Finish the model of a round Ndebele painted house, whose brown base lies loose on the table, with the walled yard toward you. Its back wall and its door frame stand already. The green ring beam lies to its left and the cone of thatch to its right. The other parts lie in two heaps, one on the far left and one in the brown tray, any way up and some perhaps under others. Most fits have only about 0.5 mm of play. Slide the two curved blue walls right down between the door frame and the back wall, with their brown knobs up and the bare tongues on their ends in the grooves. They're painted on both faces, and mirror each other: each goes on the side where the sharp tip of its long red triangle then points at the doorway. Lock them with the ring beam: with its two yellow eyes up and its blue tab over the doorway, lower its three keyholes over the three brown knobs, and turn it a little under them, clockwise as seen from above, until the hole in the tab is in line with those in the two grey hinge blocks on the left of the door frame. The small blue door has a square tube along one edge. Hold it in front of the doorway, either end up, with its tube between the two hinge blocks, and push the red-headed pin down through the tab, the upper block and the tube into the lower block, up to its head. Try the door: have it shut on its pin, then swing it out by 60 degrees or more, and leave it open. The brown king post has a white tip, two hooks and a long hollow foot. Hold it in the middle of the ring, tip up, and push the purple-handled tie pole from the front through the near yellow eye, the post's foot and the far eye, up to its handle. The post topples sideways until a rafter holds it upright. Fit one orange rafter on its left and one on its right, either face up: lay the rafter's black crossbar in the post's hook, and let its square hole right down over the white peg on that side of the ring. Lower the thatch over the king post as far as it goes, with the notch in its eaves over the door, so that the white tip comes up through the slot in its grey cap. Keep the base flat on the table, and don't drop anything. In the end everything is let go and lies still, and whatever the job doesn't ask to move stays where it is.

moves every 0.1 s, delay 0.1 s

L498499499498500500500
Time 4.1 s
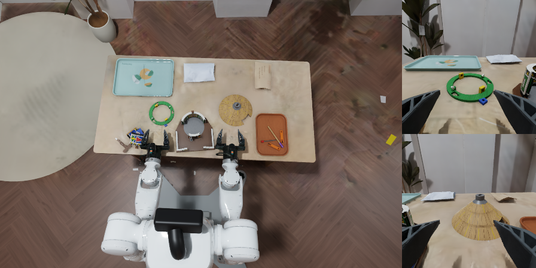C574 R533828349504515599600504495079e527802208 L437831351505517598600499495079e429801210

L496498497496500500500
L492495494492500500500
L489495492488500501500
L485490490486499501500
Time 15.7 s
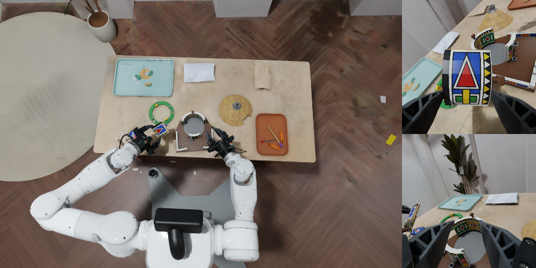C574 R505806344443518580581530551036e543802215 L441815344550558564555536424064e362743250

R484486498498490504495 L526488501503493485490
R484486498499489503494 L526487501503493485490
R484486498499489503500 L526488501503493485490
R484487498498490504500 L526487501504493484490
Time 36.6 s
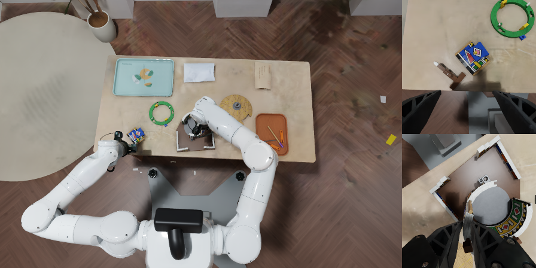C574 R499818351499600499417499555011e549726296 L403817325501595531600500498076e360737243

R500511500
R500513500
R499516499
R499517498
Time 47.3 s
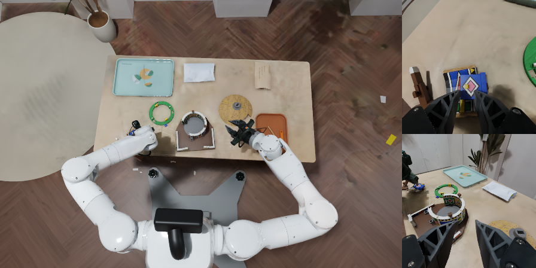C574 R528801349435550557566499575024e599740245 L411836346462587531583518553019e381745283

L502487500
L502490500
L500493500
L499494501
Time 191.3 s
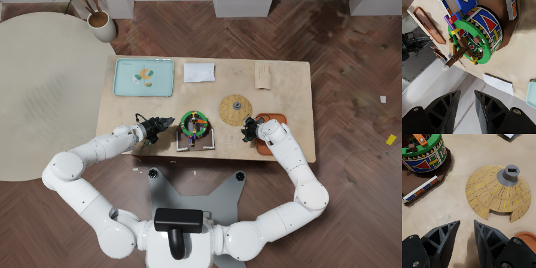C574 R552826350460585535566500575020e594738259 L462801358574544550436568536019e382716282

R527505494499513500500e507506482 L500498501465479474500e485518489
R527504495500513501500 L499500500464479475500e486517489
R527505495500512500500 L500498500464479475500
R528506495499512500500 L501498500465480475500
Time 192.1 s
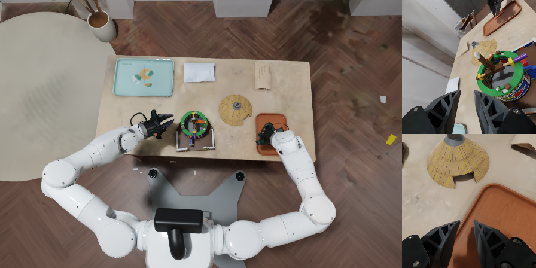C574 R576832345476586546590501544020e598740247 L462801358575543550519559421019e374725276

R529505495500513499500 L499500500474485481500
R529505495499513500500 L495501501485492490500
R529505495499513500500 L491502500495499498500
R530505496500513499500 L487503501495502498500
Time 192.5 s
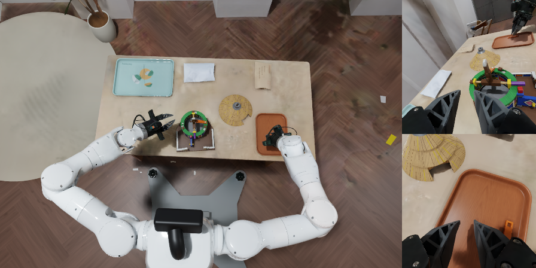C574 R588834343486586549596501527020e599740244 L461801358576543548536534413019e373728274

R529505495500512500500 L484504501494503497500
R527505495500512500500 L480507502493505498500
R526504496499511499500 L479508500491507497500
R520503497499508500500 L481509501491508497500
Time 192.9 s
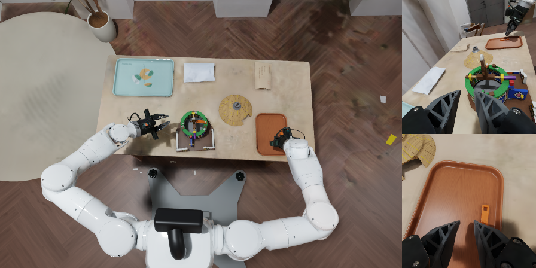C574 R599837341494587550599501510020e599740242 L455803357582544536530521407019e373729275

R517502498500507500500 L485510501492509497500
R509501499501504500500 L491507502495506499500
R505500500500502500500 L493507502496505499500
R504499500500502500500 L495506500494507498500
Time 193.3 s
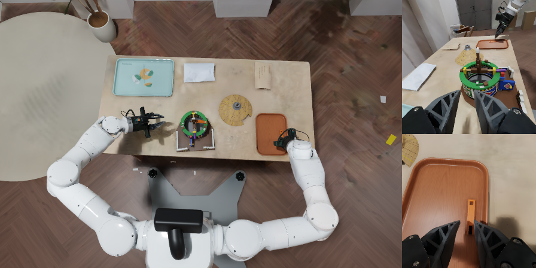C574 R604838340497587550600501504020e599740242 L450805357586544525521513403019e376731278

R504499501 L492508501494506499500
R502499501 L495505502497503499500
L497505501498503499500
L497505499497505499500
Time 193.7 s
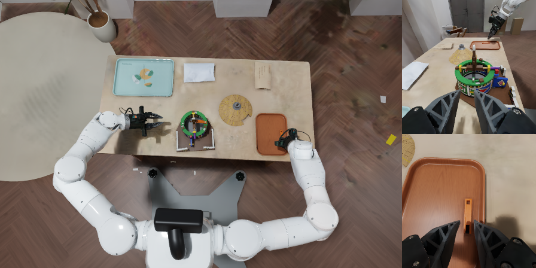C574 R605838340498587550600501503020e599740242 L448808356589543514514505401019e380735282

L496506500496505499500
L496506501497504499500
L497505501498503500500
L499503501
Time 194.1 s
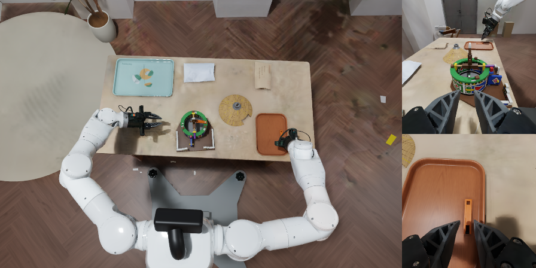C574 R605837340498587550600501503020e599740242 L446809356590542508508501400019e382737285

hold
hold
hold
hold
hold
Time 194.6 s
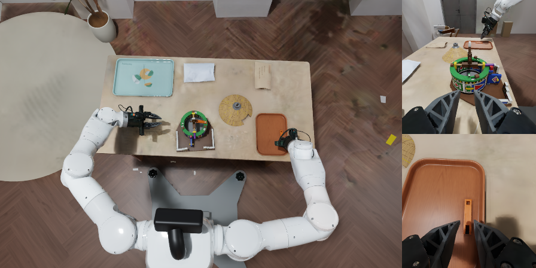C574 R605837340498587550600501502020e599740242 L446810356590542507507501400019e383738286

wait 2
R499502501
R499504502
R499508504500501500500
R499510506
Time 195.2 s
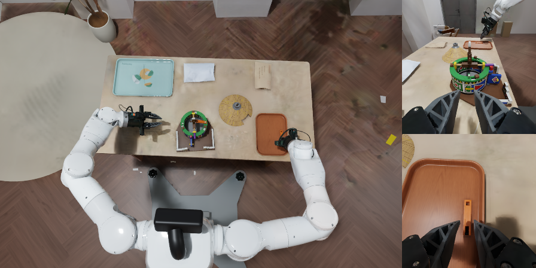C574 R605838341498586551600501502020e599741243 L446810356590542507507500400019e383738286

R499512506
R499512505
R499511504
R499509503
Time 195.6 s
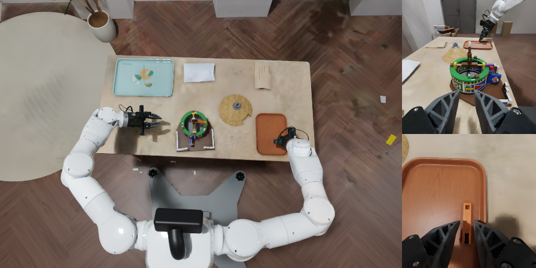C574 R605842343499586551600501501020e598743246 L446810356590542507507500400019e383738286

R499508503
R499508503
R499506502
R499505502
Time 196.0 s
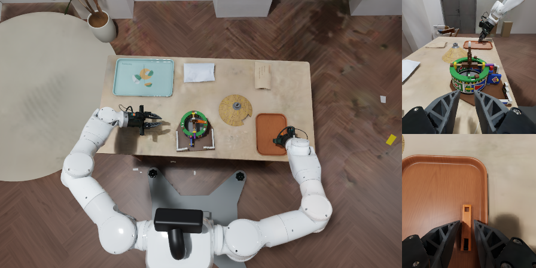C574 R605845345499586550600501501020e597744249 L446810356590542507507500400019e383738286

R499506502
R498504501499500500480
R499502499499500500480
R499501500500500499487
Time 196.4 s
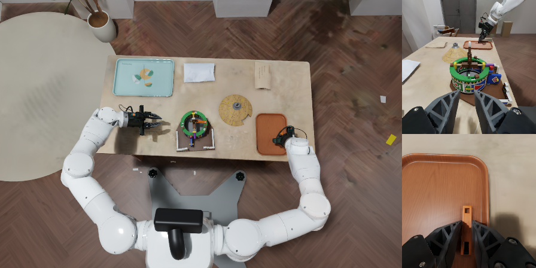C574 R605846346499587550600501501014e597745250 L446810356590542507507500400019e383738286

R499501500500500499487
R498501499500500500487
hold
hold
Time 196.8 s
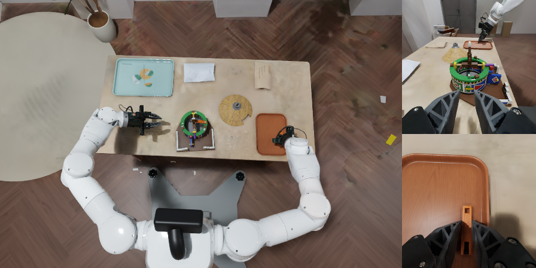C574 R605846346499586550600500501014e597745250 L446810356590542507507500400019e383738286

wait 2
R500498500
R500494500
R497484500501499500490
R495475503502498499490
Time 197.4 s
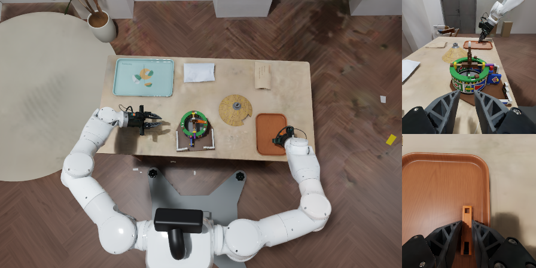C574 R604844345499587550600500502014e597743248 L446810356590542507507500400019e383738286

R488464505505497498490
R481457507508495497490
R475454506509493497490
R472452506510493496490
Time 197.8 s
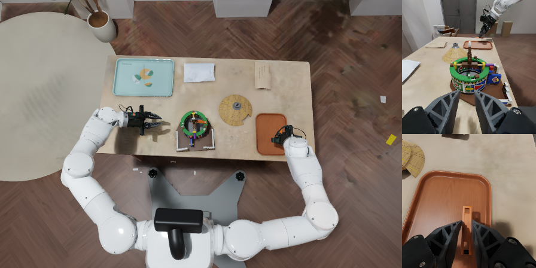C574 R599832345500583555600496507014e599740242 L446810356590542507507500400019e383738286

R470452507511493496490
R468454507511492495490
R467456506512492494490
R465457506512492494490
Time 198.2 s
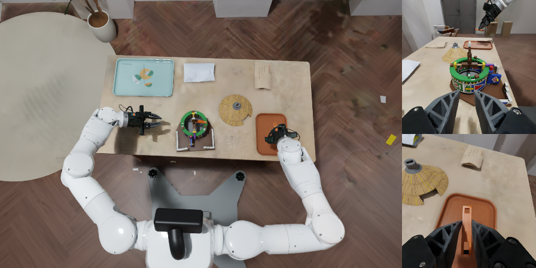C574 R588814347500575567598487516014e601736234 L446810356590542507507500400019e383738286

R463459506512492493490
R461460506513492492490
R460463505512493492490
R459464505511493491490
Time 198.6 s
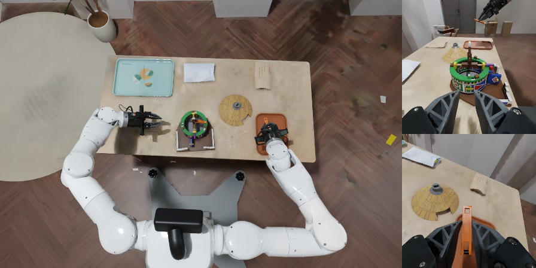C574 R572797349500561579593470522014e601735231 L446810356590542507507500400019e383738286

R457467506510492490490
R454469506509492490490
R458474505507493491490
R462478505506493492490
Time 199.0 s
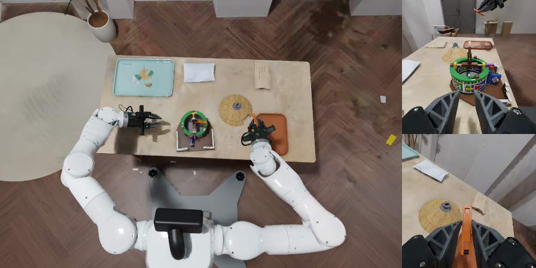C574 R555786351501552586585454527014e601736236 L446810356590542507507500400019e383738286

R469482505505495493490
R468484504503495493490e495510522
R464485504501494492490e493512526
R465487505501494493490
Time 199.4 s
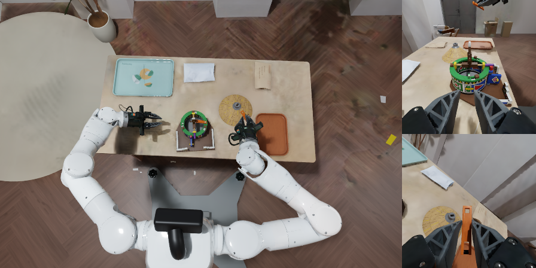C574 R543780352501549587576443531014e599738245 L446810356590542507507500400019e383738286

R464489505499494493490
R463491504498493492490
R464489505498493492490
R466493505496493492490
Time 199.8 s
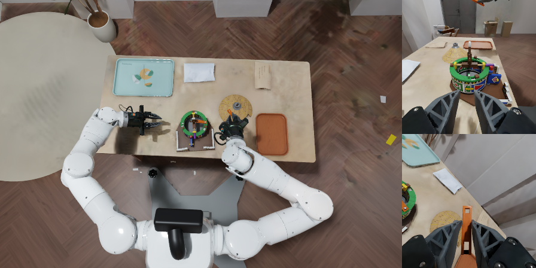C574 R528779353499553585566437540014e594739257 L446810356590542507507500400019e383738286

R464494506494492493490
R470496505495494495490e483476530
R471497506494494493490
R468501506491492492490
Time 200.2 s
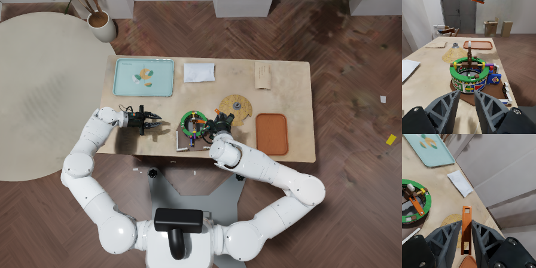C574 R515779354496562578556436553014e587733270 L446810356590542507507500400019e383738286

R478498506495494495490
R482500505494494495490e481470515
R473507503488491494490e472463519
R469506506488490494490
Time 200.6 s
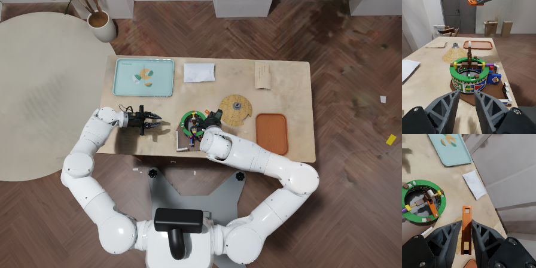C574 R505782355492572569546441566014e579723278 L446810356590542507507500400019e383738286

R471507507488490495490
R472511506486490496490
R472511506486490496490e459470514
R474514507487490497490e456471512
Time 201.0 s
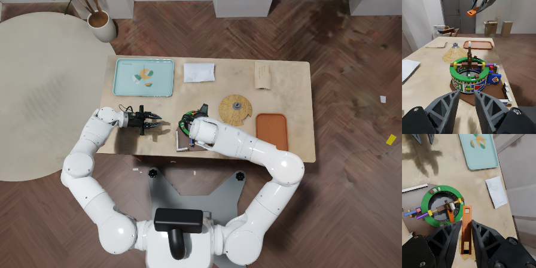C574 R490788355486587547529458586014e563712286 L446810356590542507507500400019e383738286

R477515508488490497490
R478520507487491498490
R476522506486490499490
R487515505492494499490e470500508
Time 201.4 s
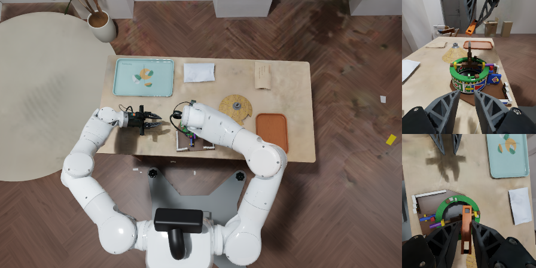C574 R480796356481595525513477596014e547708292 L446810356590542507507500400019e383738286

R488516506493495499490
R483520504489492499490
R487516504493494499490
R493515504495497500490
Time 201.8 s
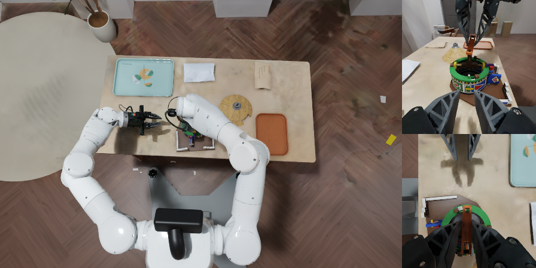C574 R475803357481597513505488599014e536711295 L446810356590542507507500400019e383738286

R494517502494496500490
R494518502495496500490
R496509502498498500490
R500507502499499500490
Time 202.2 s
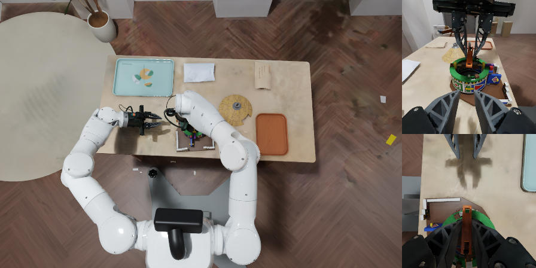C574 R473809357480598504499495600014e530717297 L446810356590542507507500400019e383738286

R501508501
R502510501
R501508501499499500490
R501506501
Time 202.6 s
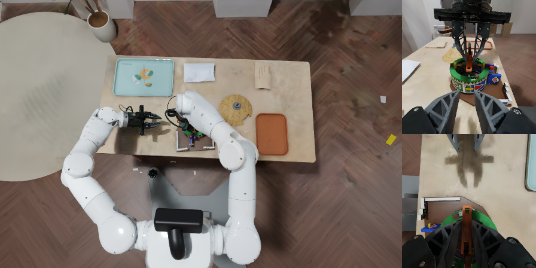C574 R473813357480598503498497600014e529719297 L446810356590542507507500400019e383738286

R502505501
R502505501
R503505501
R502502501
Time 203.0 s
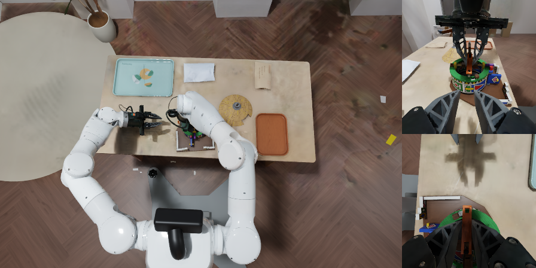C574 R474815357480598502498497600014e529721298 L446810356590542507507500400019e383738286

hold
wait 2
R501499501
R503500501499499500490
R504500501498499499490
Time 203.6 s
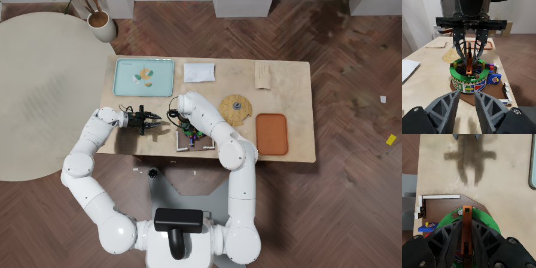C574 R475815358480598502497498600014e529721298 L446810356590542507507500400019e383738286

R505501502
R502501501
hold
hold
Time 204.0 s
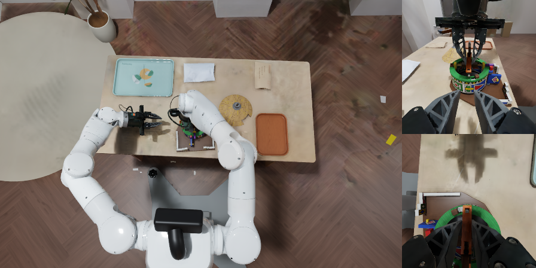C574 R476816358481598500497499600014e528722298 L446810356590542507507500400019e383738286

hold
R501501499
R501501498
R501501499
R500501500
R500502501
R500503500
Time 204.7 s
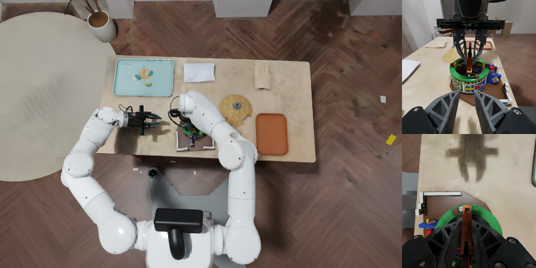C574 R476816358481598500497499600014e529722298 L446810356590542507507500400019e383738286

R500504500
R500504500
R500505500
R500506500
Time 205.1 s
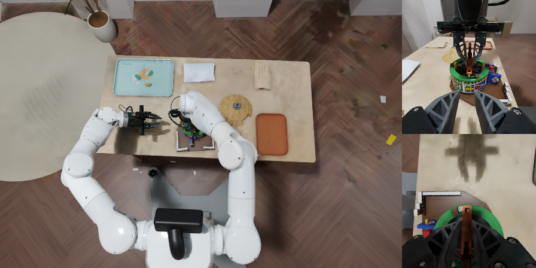C574 R476818358481598500497499600014e529723298 L446810356590542507507500400019e383738286

R500504500
hold
hold
hold
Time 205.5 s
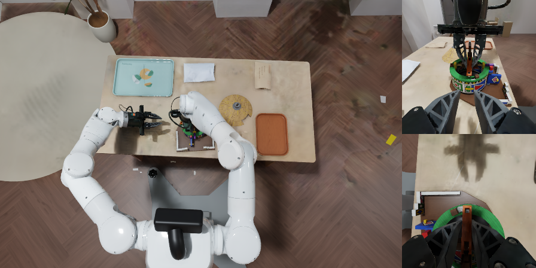C574 R477819358481598500497499600014e527724298 L446810356590542507507500400019e383738286

hold
R499501500500500497490
R499502501500500494490
R499502500500500493490
R500502500500500494490
R500501500500500494490
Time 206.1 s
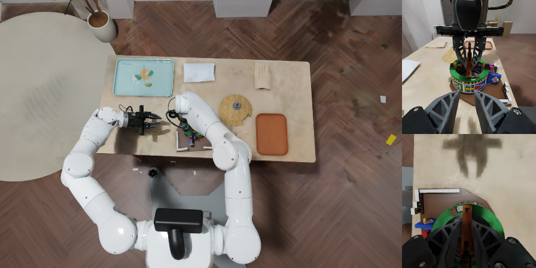C574 R476819358489599500497499600014e523725298 L446810356590542507507500400019e383738286

R500502501500500494490
R500502501501500494490
R501502500501501494490
R501501500500500494490
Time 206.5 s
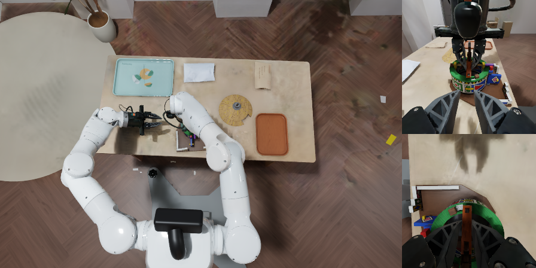C574 R476820358497600501497499600014e518726297 L446810356590542507507500400019e383738286

R501501500500500494490
R501501501501500496490
R501501501500500497490
hold
